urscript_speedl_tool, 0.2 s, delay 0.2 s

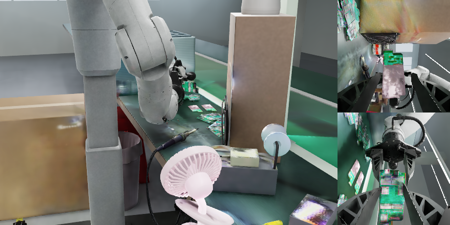R 45 317 1259, 30 1 95, 1 -100 1, 38. L 60 317 1300, 21 0 -98, 0 -100 0, 53. Camera 450, 0 31 95, 100 0 0

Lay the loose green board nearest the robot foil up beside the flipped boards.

speedl(in_tool([0.000, 0.000, 0.000, 0.00, 0.00, 0.00]), a=5) # right
rq_move(171) # right
speedl(in_tool([0.008, 0.007, 0.056, 0.01, -0.24, -0.01]), a=5) # left
rq_move(91) # left
